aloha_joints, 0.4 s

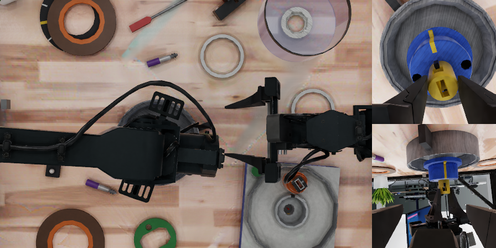R joints 1 82 21 41 0 4, -7 -79 129, -2 94 -35, -100 1 7, 80. L joints -5 117 101 -72 -1 15, -34 62 112, 0 0 -100, -94 34 0, 28. Camera 4 6 856, 0 0 -100, 1 -100 0
[-0.091, 2.035, 1.759, -1.263, -0.009, 0.270, 0.35, 0.023, 1.427, 0.362, 0.716, 0.008, 0.076, 1.00]

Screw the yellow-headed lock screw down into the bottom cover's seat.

[-0.098, 2.030, 1.749, -1.256, -0.016, 0.888, 0.00, 0.023, 1.427, 0.362, 0.716, 0.008, 0.076, 1.00]
